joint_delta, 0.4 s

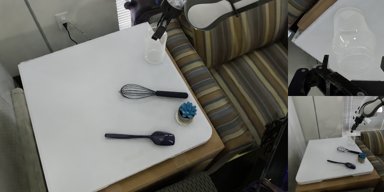R joints -40 49 31 -94 -24 153 -18, 745 -147 163, 33 9 -94, -25 97 0, 88. Camera 428 435 875, 26 -40 -88, -84 -54 0

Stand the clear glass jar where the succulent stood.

R501497499498497497504456
